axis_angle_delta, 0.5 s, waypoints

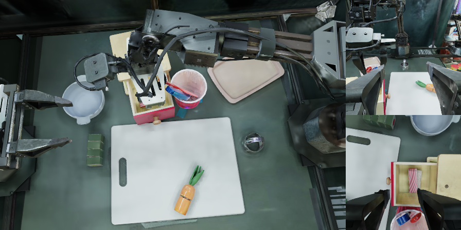R 104 34 185, -3 20 -98, 99 17 0, 39. L 10 170 294, 2 -100 3, -100 -2 7, 63. Camera -123 -13 715, 29 -2 -96, -8 -100 0

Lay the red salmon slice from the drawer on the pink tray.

right position: 2.1 1.5 -1.3; rotation: -0.98 -0.18 -0.07 5.5; gripper: 3.9
left position: 0.0 0.0 0.0
